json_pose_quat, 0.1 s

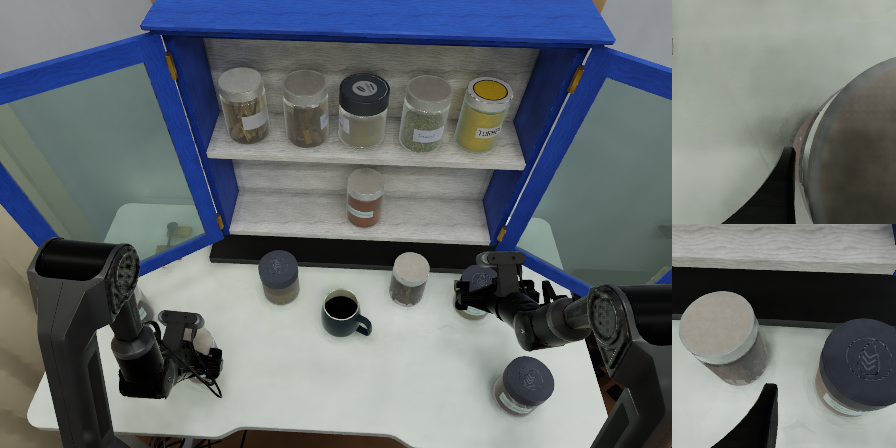R 384 -271 184, 73 9 -68, 9 -100 -4, 96. L 261 292 84, 53 -3 -85, -7 -100 -1, 80. Camera -90 4 965, 62 2 -79, 4 -100 0
{"right": {"position": [0.384, -0.271, 0.184], "rotation": [0.036, -0.915, -0.032, -0.400], "gripper": 0.096}, "left": {"position": [0.261, 0.292, 0.084], "rotation": [0.004, 0.961, -0.033, 0.274], "gripper": 0.080}}

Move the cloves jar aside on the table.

{"right": {"position": [0.381, -0.284, 0.184], "rotation": [0.025, -0.909, -0.019, -0.417]}, "left": {"position": [0.260, 0.291, 0.077], "rotation": [0.009, 0.961, -0.031, 0.274], "gripper": 0.068}}
